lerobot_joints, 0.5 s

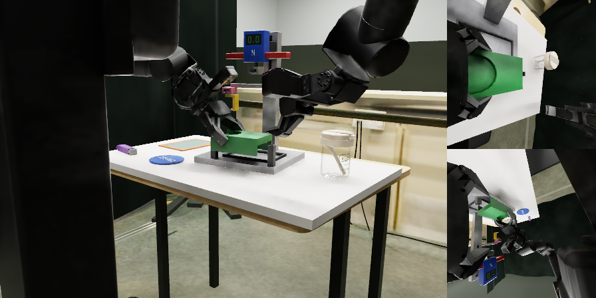R joints -3 -84 59 -109 59 -30 -37, 178 -195 183, 19 94 -28, 25 23 94, 107. L joints -15 37 -64 -116 11 40 -20, 248 -48 76, 12 -69 -72, -99 -17 0, 92. Camera -553 -718 276, 73 65 -21, 67 -75 0
{"right_j1.pos": -2.9, "right_j2.pos": -83.6, "right_j3.pos": 58.7, "right_j4.pos": -109.3, "right_j5.pos": 58.6, "right_j6.pos": -29.7, "right_j7.pos": -36.9, "right_grip.pos": 100, "left_j1.pos": -14.6, "left_j2.pos": 37.2, "left_j3.pos": -63.9, "left_j4.pos": -115.7, "left_j5.pos": 10.7, "left_j6.pos": 40.3, "left_j7.pos": -19.7, "left_grip.pos": 86}

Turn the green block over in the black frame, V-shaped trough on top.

{"right_j1.pos": -2.9, "right_j2.pos": -83.6, "right_j3.pos": 58.7, "right_j4.pos": -109.3, "right_j5.pos": 58.6, "right_j6.pos": -29.7, "right_j7.pos": -36.9, "right_grip.pos": 100, "left_j1.pos": -8.5, "left_j2.pos": 39.3, "left_j3.pos": -58.1, "left_j4.pos": -125.3, "left_j5.pos": 22.4, "left_j6.pos": 46.9, "left_j7.pos": -20.0, "left_grip.pos": 73}
